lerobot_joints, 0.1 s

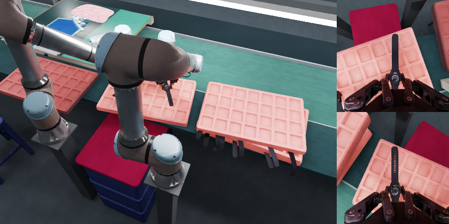R joints 96 -86 122 -126 -90 -25, 429 -131 97, -1 0 -100, -51 86 0, 42. L joints 44 -85 123 -126 -90 -34, 402 75 96, 0 1 -100, 20 98 1, 42. Camera -467 -488 1028, 60 23 -76, 36 -93 0
{"right_j1.pos": 95.5, "right_j2.pos": -85.6, "right_j3.pos": 122.5, "right_j4.pos": -126.0, "right_j5.pos": -90.1, "right_j6.pos": -24.7, "right_grip.pos": 48, "left_j1.pos": 43.6, "left_j2.pos": -85.3, "left_j3.pos": 122.7, "left_j4.pos": -126.4, "left_j5.pos": -89.8, "left_j6.pos": -34.2, "left_grip.pos": 48}

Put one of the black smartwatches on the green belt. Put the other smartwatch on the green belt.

{"right_j1.pos": 95.5, "right_j2.pos": -78.4, "right_j3.pos": 114.6, "right_j4.pos": -125.3, "right_j5.pos": -89.9, "right_j6.pos": -9.2, "right_grip.pos": 3, "left_j1.pos": 48.2, "left_j2.pos": -80.0, "left_j3.pos": 116.6, "left_j4.pos": -125.6, "left_j5.pos": -89.7, "left_j6.pos": -29.7, "left_grip.pos": 2}
